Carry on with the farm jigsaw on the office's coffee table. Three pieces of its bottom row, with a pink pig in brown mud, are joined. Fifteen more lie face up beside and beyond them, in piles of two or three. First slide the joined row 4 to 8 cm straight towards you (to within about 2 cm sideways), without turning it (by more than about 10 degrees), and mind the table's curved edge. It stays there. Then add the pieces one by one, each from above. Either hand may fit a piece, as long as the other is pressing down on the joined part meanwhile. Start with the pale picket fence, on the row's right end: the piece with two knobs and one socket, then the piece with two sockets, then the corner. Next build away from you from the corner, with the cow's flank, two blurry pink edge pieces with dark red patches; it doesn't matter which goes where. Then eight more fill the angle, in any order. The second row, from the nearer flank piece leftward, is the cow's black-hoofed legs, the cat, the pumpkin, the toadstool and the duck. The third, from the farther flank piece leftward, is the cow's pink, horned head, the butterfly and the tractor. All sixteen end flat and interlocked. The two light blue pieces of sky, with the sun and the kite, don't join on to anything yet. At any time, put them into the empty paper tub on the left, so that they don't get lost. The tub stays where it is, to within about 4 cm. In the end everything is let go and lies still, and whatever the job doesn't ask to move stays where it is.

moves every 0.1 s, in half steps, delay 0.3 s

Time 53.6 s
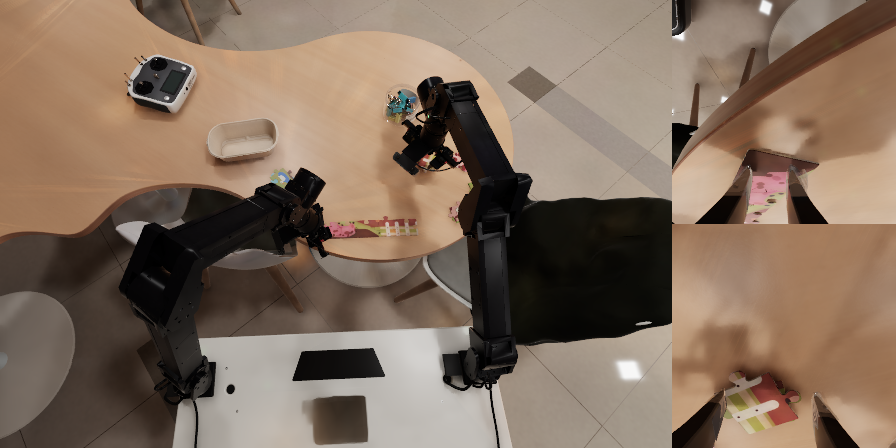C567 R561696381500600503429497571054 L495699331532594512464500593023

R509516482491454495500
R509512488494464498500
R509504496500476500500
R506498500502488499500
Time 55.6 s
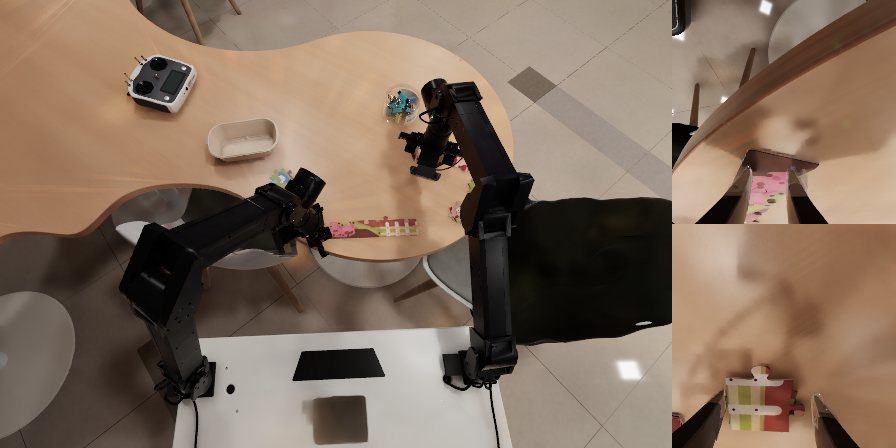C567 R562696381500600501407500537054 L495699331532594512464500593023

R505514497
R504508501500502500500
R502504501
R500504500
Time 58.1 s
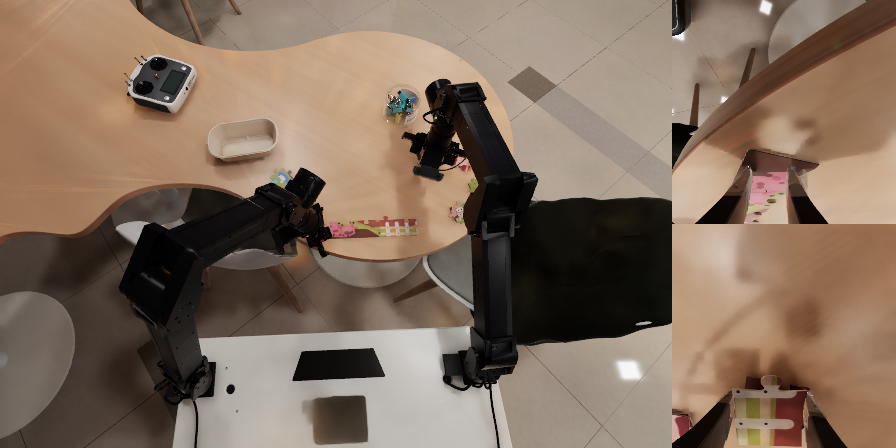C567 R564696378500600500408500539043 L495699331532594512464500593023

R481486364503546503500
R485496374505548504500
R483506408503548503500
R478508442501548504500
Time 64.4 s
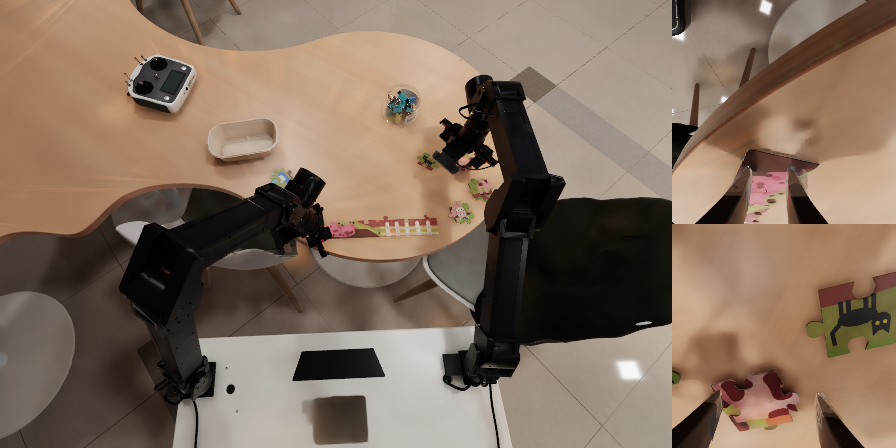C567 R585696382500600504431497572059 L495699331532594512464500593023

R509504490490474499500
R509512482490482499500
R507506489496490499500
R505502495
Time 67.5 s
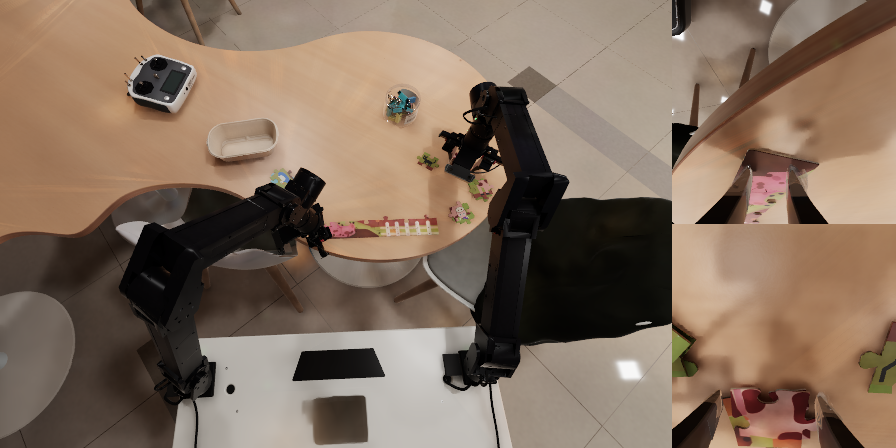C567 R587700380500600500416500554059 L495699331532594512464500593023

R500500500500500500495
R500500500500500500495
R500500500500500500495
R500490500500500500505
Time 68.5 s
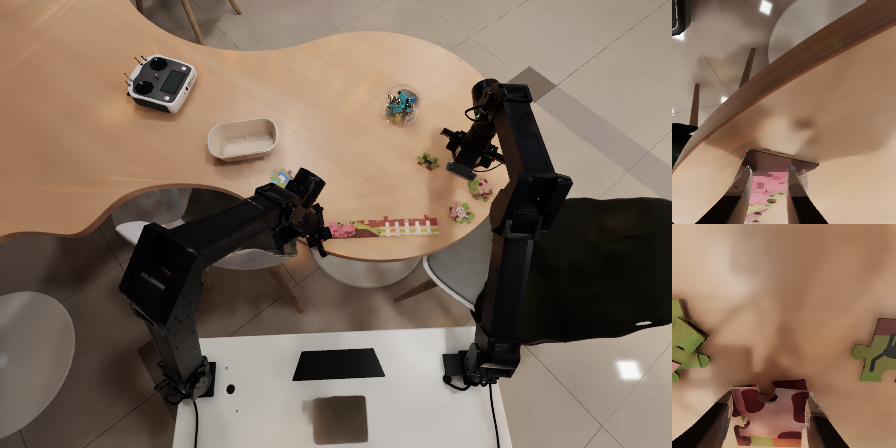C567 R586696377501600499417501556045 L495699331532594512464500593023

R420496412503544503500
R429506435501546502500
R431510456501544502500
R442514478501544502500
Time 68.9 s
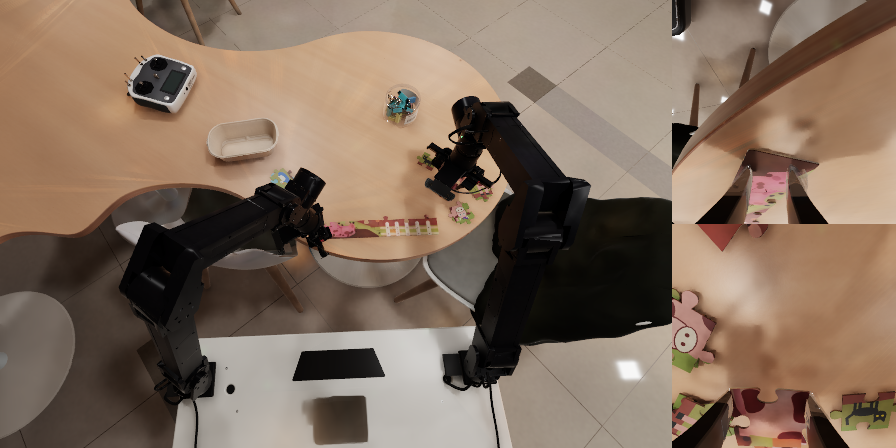C567 R572692358500600498431501572045 L495699331532594512464500593023

R452516487501544502500
R465518491499546502500
R474516491499544502500
R485514494499544502500
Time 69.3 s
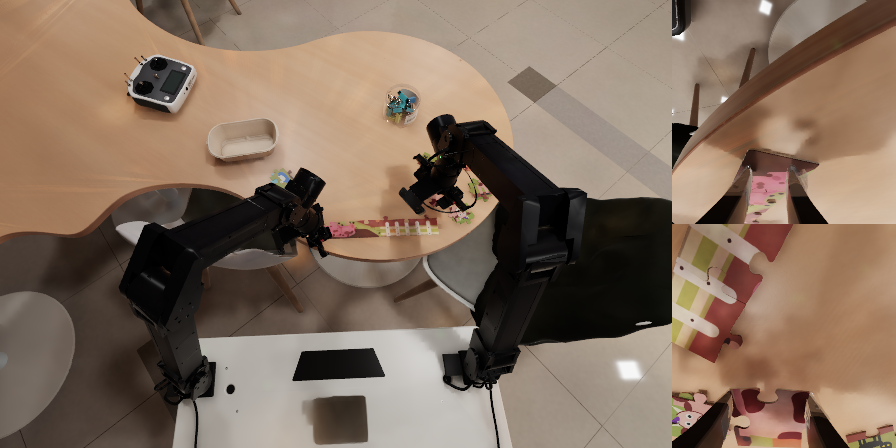C567 R561694351500600499452500588045 L495699331532594512464500593023

R489510493500544500500
R493508494500542500500
R491508494499540502500
R493510496499530502500
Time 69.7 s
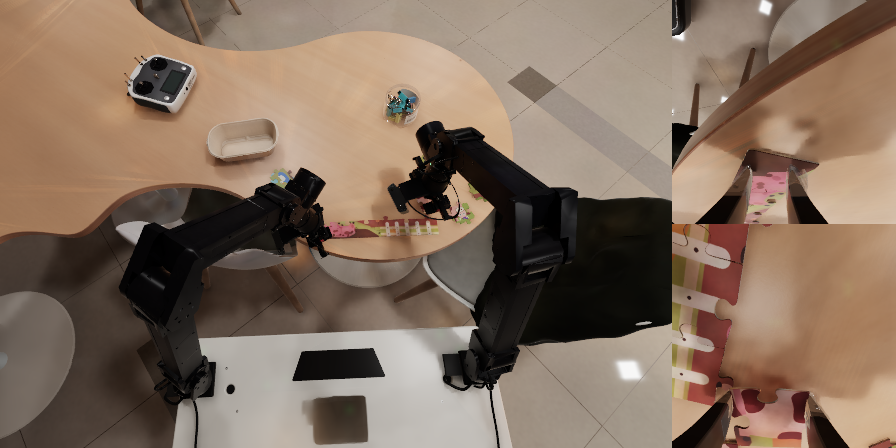C567 R559696349500600500477500597045 L495699331532594512464500593023

R493508496499520502500
R492506498499510502500
R494504498
R494504498
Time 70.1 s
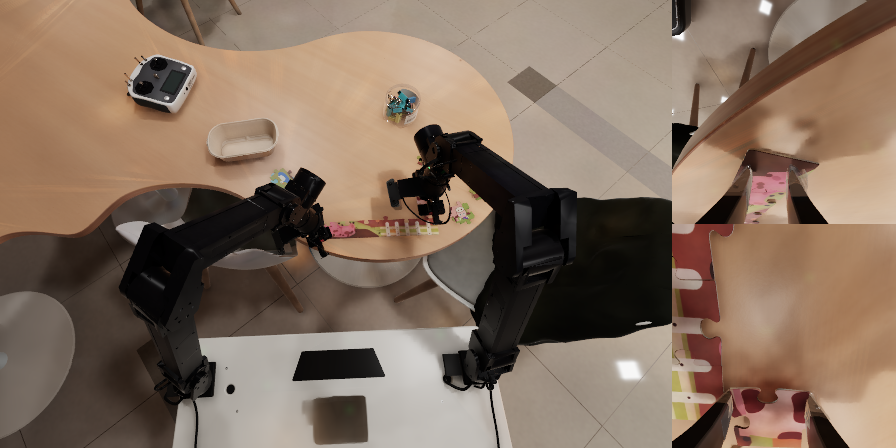C567 R558697348500600500495500600045 L495699331532594512464500593023

R494502498
R494502500
R496502501
R496502499
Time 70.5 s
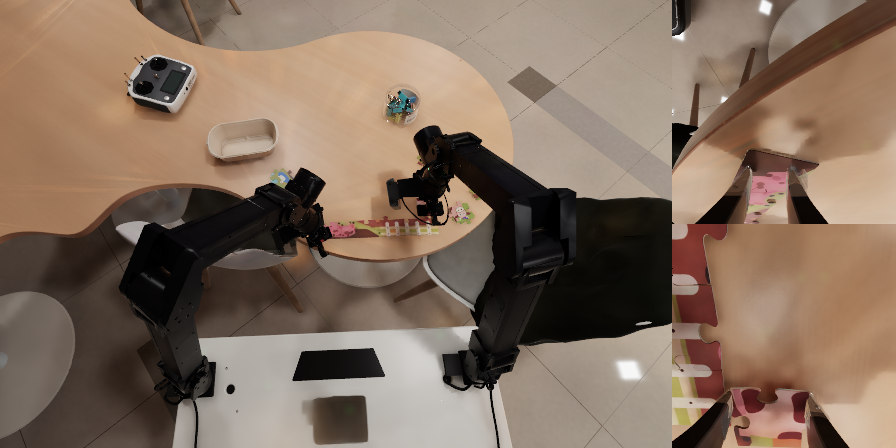C567 R558697348500600500497500600045 L495699331532594512464500593023

hold
hold
hold
hold
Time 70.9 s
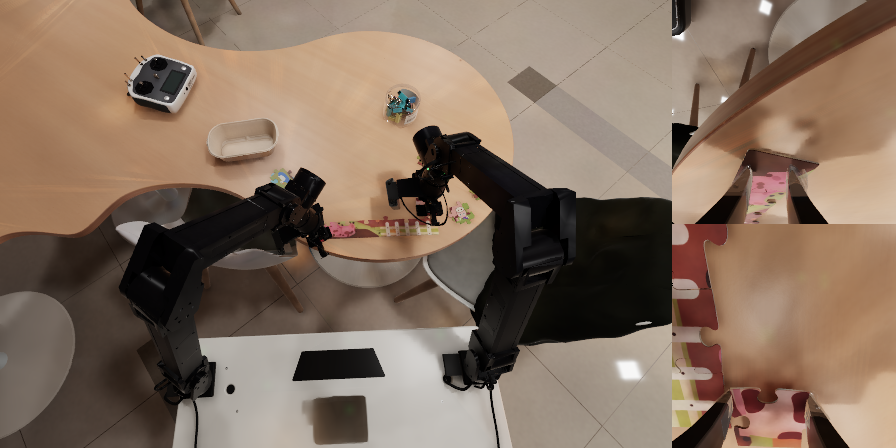C567 R557698348499600500497500600045 L495699331532594512464500593023

hold
R499504498
R498508493
R496508491
R496506493
hold
R498498499
hold
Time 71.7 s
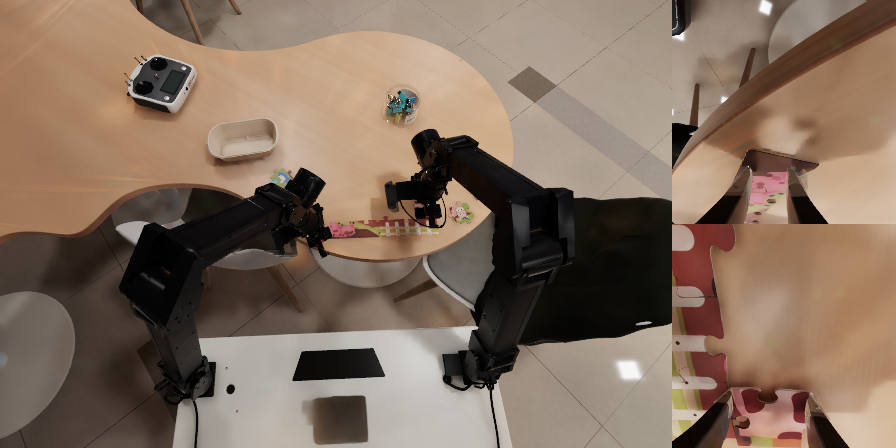C567 R557699346499600499497501600045 L495699331532594512464500593023

hold
hold
hold
hold
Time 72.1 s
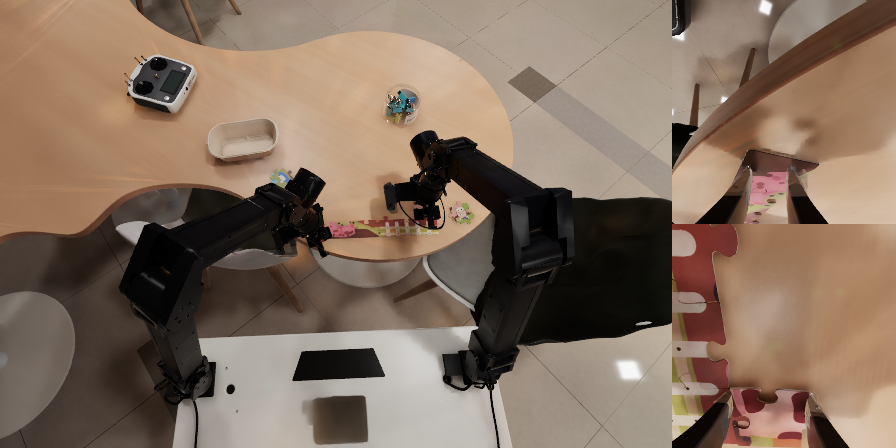C567 R556700346499600499497501600045 L495699331532594512464500593023

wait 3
R501494504
R500488508
R500492506
R502500499
R504506495
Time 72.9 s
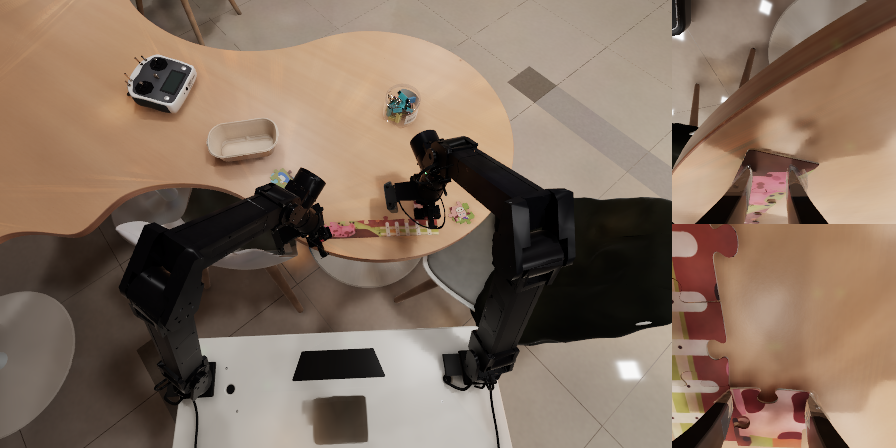C567 R556698347499600500497500600045 L495699331532594512464500593023

R504508493
R504508495
R503506497
hold
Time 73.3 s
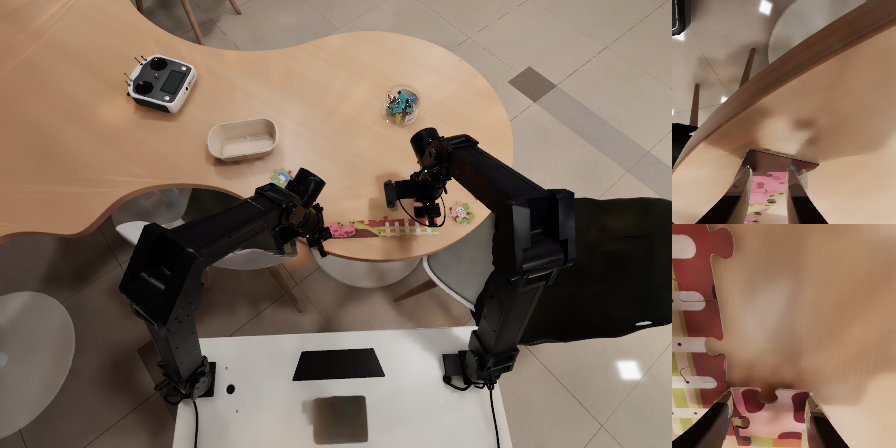C567 R556698346499600500497500600045 L495699331532594512464500593023

hold
hold
hold
R502500499
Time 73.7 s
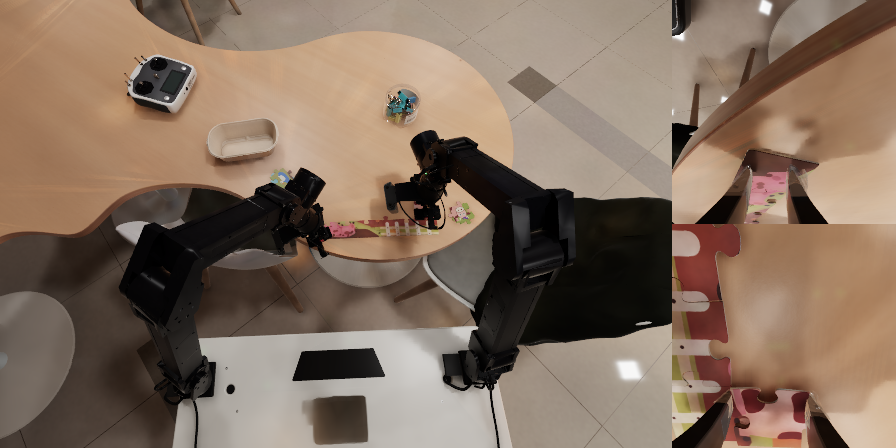C567 R557699346499600499497501600045 L495699331532594512464500593023

hold
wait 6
R500500500500500500514
R500502500500500500510
R500500500500500500505
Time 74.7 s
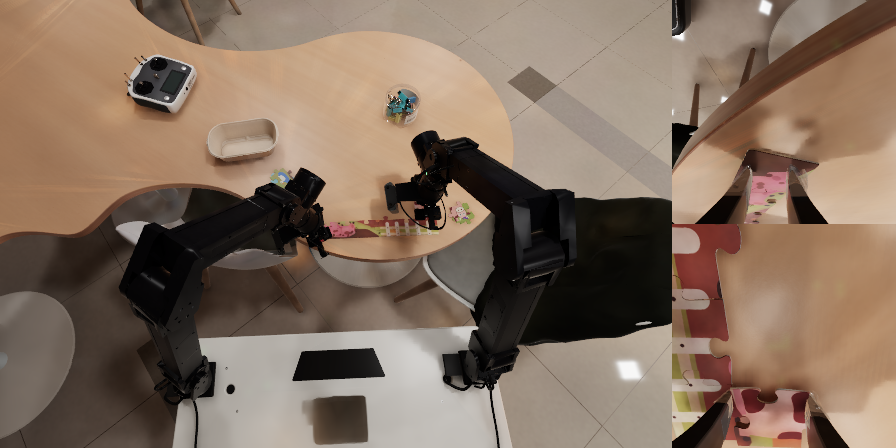C567 R557699346499600500498500600045 L495699331532594512464500593023

hold
hold
hold
R500492500500500500510
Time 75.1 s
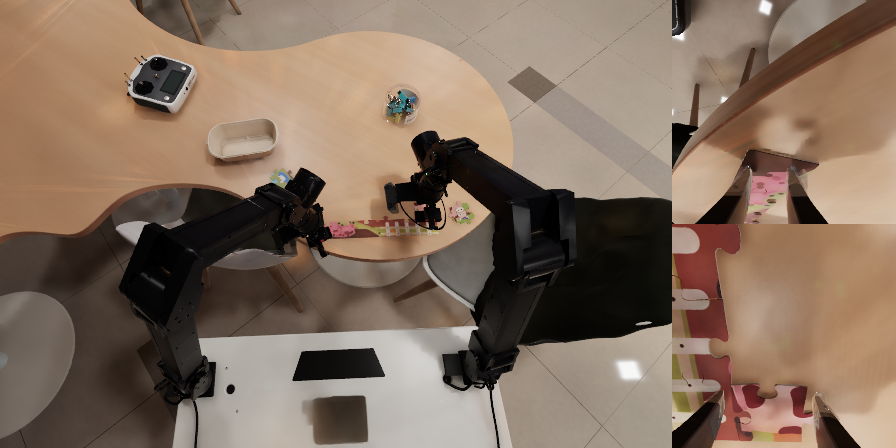C567 R557699346499600500498500600055 L495699331532594512464500593023

R500482500500500500510
R508476525500494500506
R516476548502486499500
R545480595503470497500
R566480630502458494500
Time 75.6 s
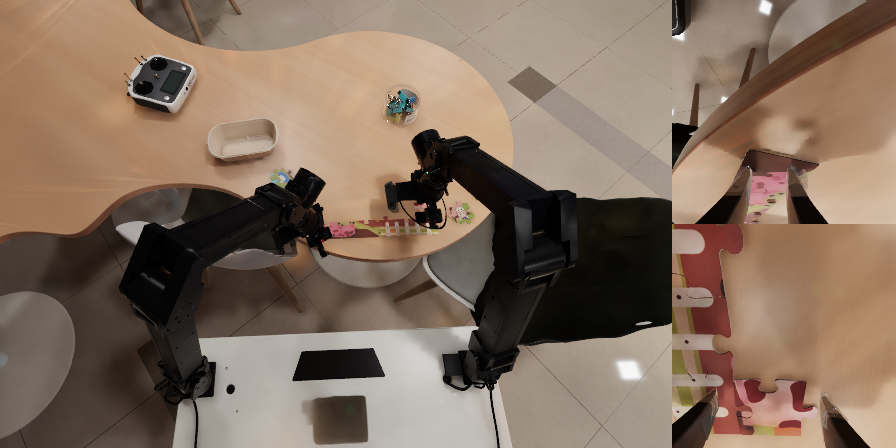C567 R557696347499600500496499600065 L495699331532594512464500593023

R591488639502452492500
R601496625499450489500
R588506582503448490500
R572514540505448489500
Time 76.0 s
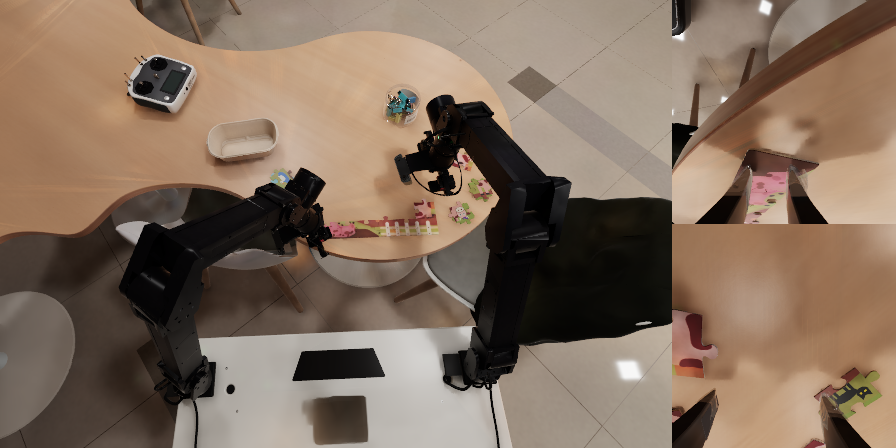C567 R568691373499600506476494597065 L495699331532594512464500593023

R552514514505446491500
R542516505502446492500
R532516496493448494500
R521508498491450495500
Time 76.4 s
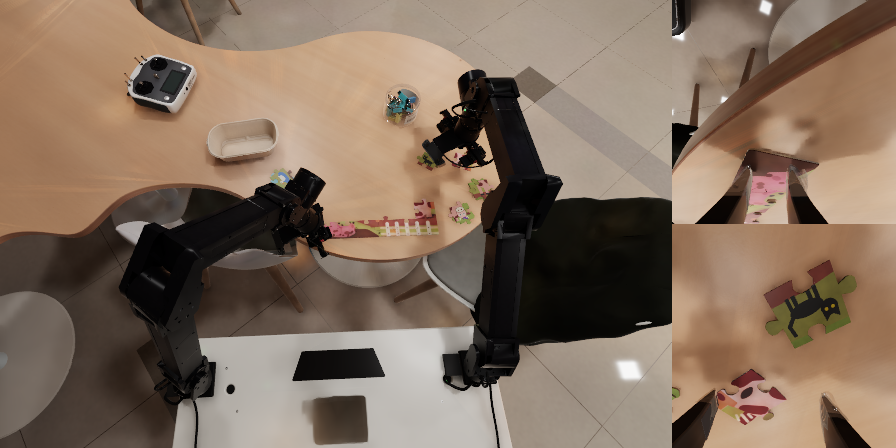C567 R583693385502600509448493585065 L495699331532594512464500593023

R511514491488450497500
R504520485490448497500
R503514488495450496500
R504506495499454496500
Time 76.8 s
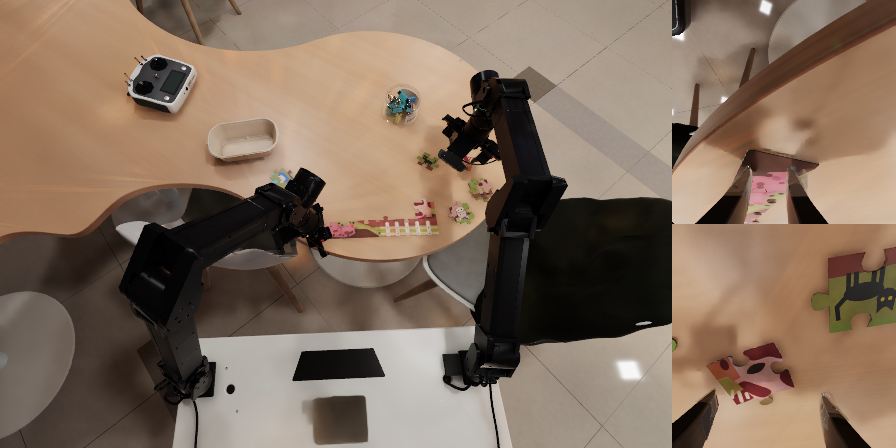C567 R587695385503600506424498565065 L495699331532594512464500593023

R505498497503466497500
R505498497502476499500
R504498501502488499500
R502498501
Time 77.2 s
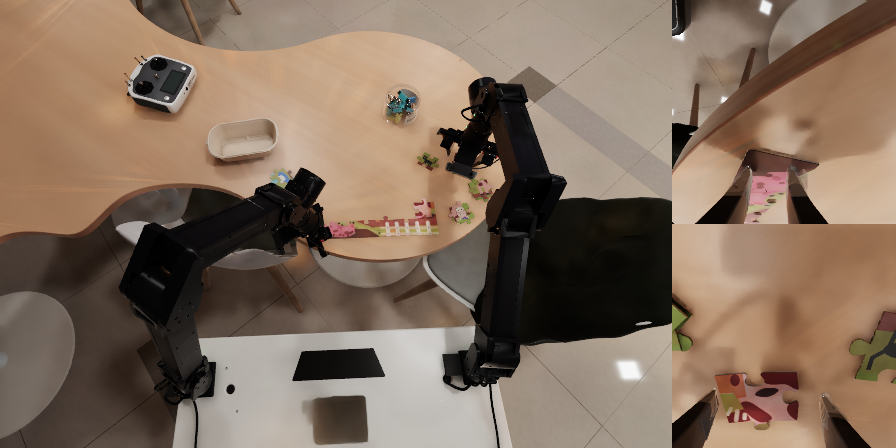C567 R587698382502600504409500542065 L495699331532594512464500593023

R502498501
R501496502
R501496502
hold
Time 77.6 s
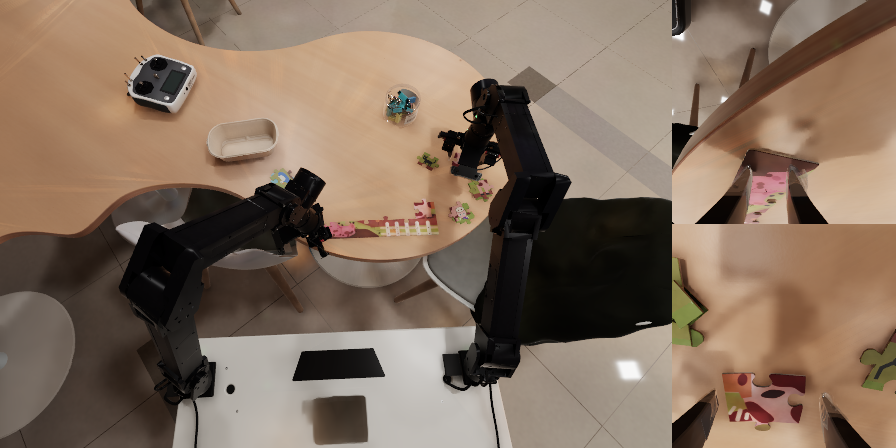C567 R588698382502600504407500538065 L495699331532594512464500593023

hold
hold
R501506496
R502512494
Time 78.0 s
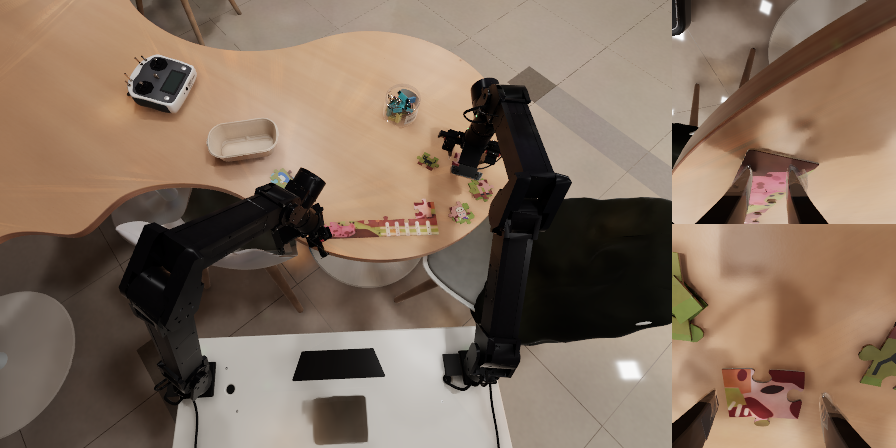C567 R588698382502600505407500538065 L495699331532594512464500593023

R502510499
R502506501
R502506501
R502506501
R500506500
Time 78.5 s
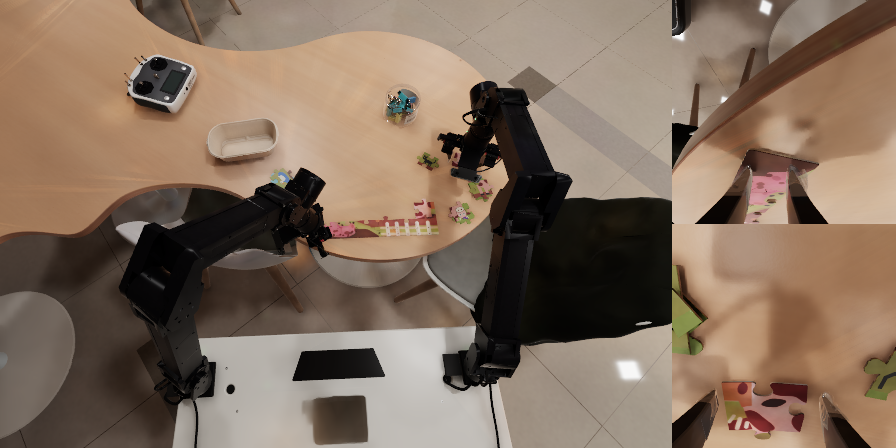C567 R588699381502600504407500537065 L495699331532594512464500593023

hold
hold
hold
hold
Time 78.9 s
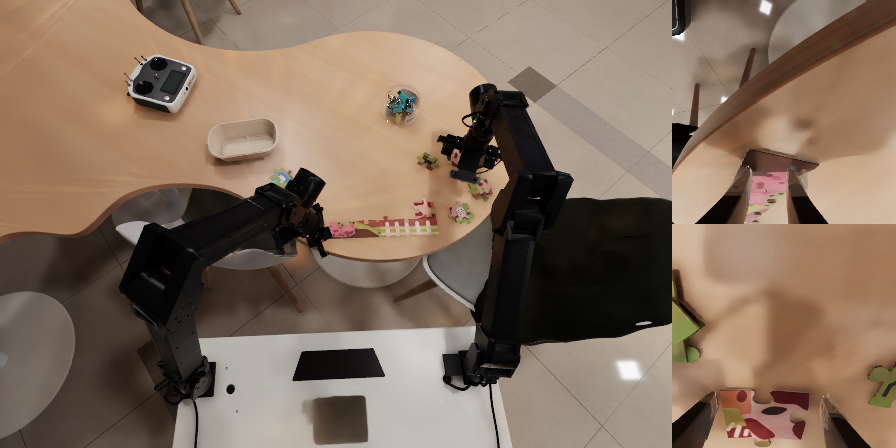C567 R588700381502600504407500537065 L495699331532594512464500593023

R502500501500500500482
R500502500500500500482
R500502500500500500489
R500502500500500500495
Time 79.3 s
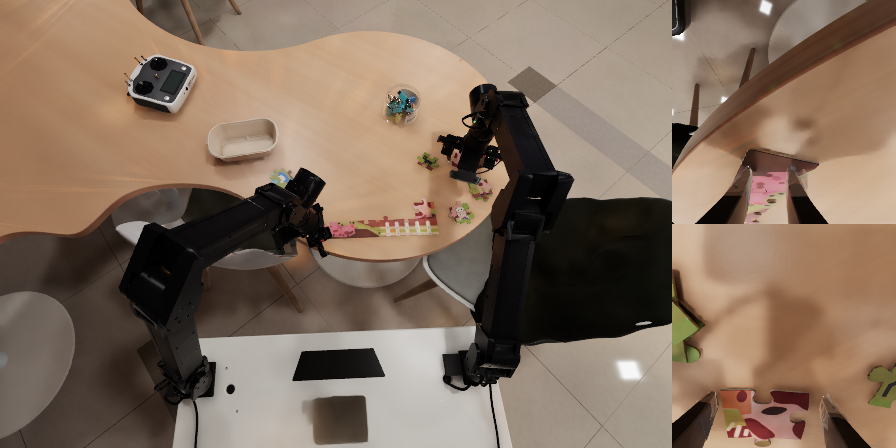C567 R588700381502600505407500537057 L495699331532594512464500593023

R500502500500500500495
R500502500500500500495
R500490500500500500505
R500478500
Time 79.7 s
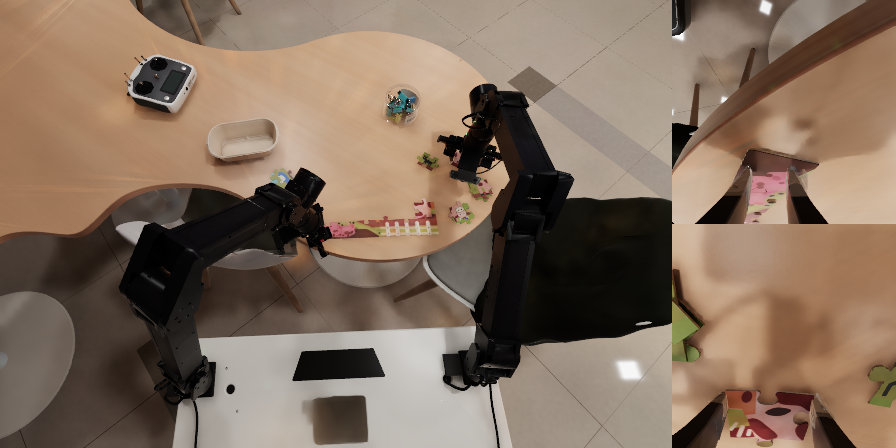C567 R588699381502600505407500537051 L495699331532594512464500593023

R482472481500496500500
R466472458498494501500
R436472424499488502500
R409474401501482502500
R406484420503480503500
R416494450505482504500
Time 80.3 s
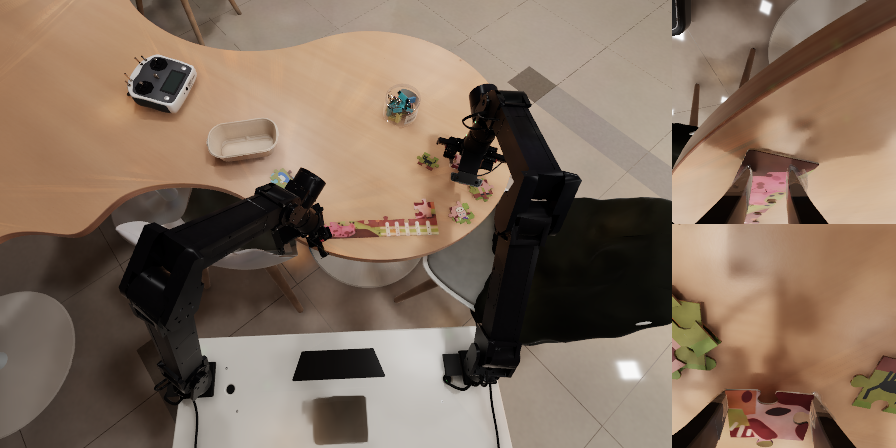C567 R583695372502600503406501534051 L495699331532594512464500593023

R436508476504484501500
R448512486502484501500
R463512492500482500500
R475512493501482498500
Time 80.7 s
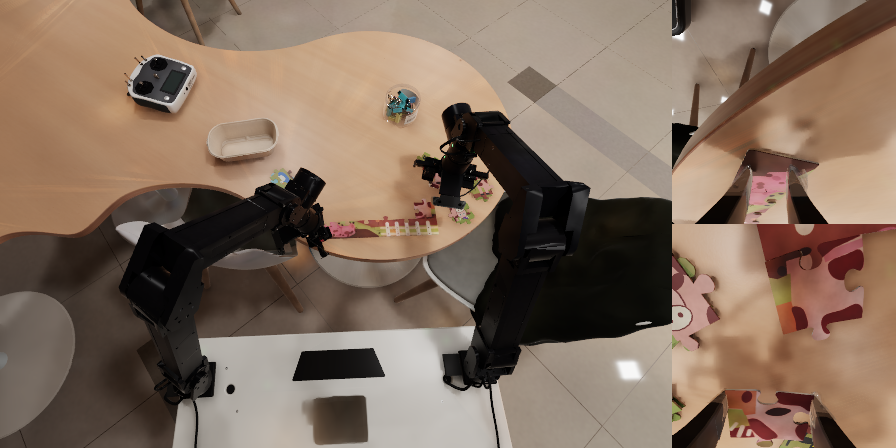C567 R567694360500600504402499521051 L495699331532594512464500593023

R487510494501480498500
R491508494501480498500
R495504495501480498500
R495504495501480498500
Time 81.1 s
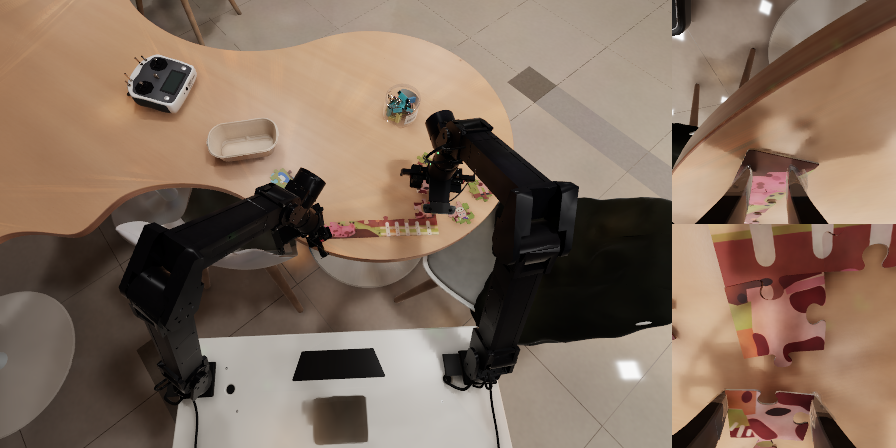C567 R561696358500600505400499510051 L495699331532594512464500593023

R493504494501484498500
R495504495501490498500
R497502497
hold
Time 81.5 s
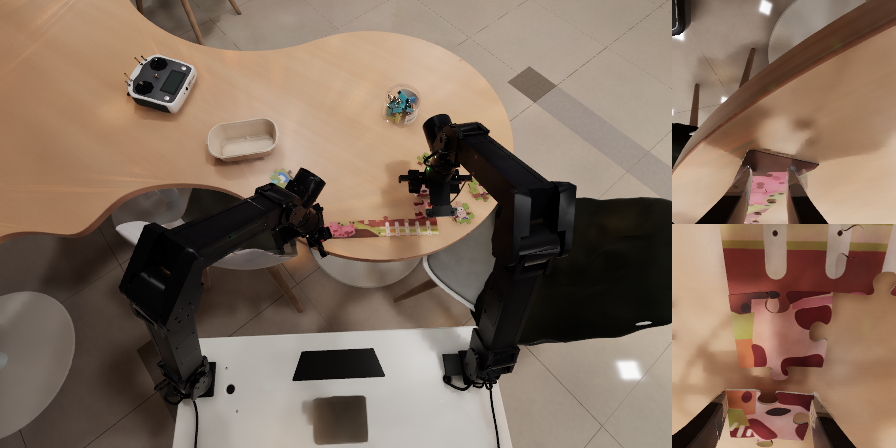C567 R560697357500600505400500499051 L495699331532594512464500593023

hold
hold
hold
hold
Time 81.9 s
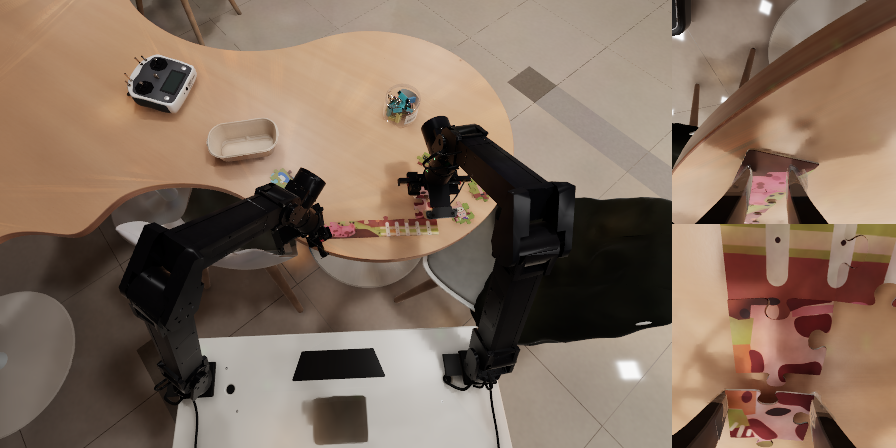C567 R560698357500600505400500497051 L495699331532594512464500593023

hold
R497502497500498500500
R496506493500494500500
R495508495500494500500
R495506496
R496506499
